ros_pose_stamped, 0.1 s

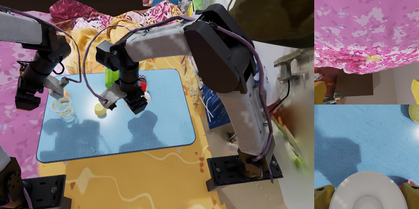R 266 17 96, -4 6 -100, 86 52 -1, 71. L 298 351 148, -12 68 -72, -99 -16 1, 94. Camera -101 -4 662, 52 -11 -84, -12 -99 6
right_pose: {position: {x: 0.2664, y: 0.0174, z: 0.0958}, orientation: {x: -0.492, y: -0.870, z: -0.015, w: 0.034}}
right_gripper: {position: 0.0711}
left_pose: {position: {x: 0.2985, y: 0.3507, z: 0.1475}, orientation: {x: -0.704, y: 0.604, z: 0.287, w: 0.239}}
left_gripper: {position: 0.0936}

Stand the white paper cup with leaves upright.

right_pose: {position: {x: 0.2654, y: 0.0159, z: 0.0914}, orientation: {x: -0.492, y: -0.870, z: -0.008, w: 0.035}}
right_gripper: {position: 0.0692}
left_pose: {position: {x: 0.2987, y: 0.3506, z: 0.1474}, orientation: {x: -0.704, y: 0.604, z: 0.288, w: 0.239}}
left_gripper: {position: 0.0940}
